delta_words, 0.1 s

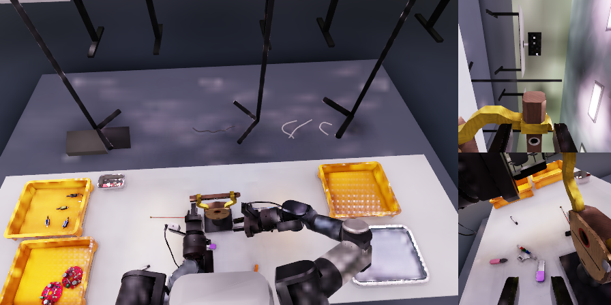R 14 1114 401, -93 36 -4, 7 29 95, 27. L -149 1030 446, -8 1 100, 1 -100 1, 34. Camera 1317, -1 82 57, 100 1 0

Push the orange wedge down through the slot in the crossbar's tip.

R right 24 down 37 near 9 tipaway 8 ccw 12 tipright 2 close 1 L up 1 away 1 tipaway 0 close 1
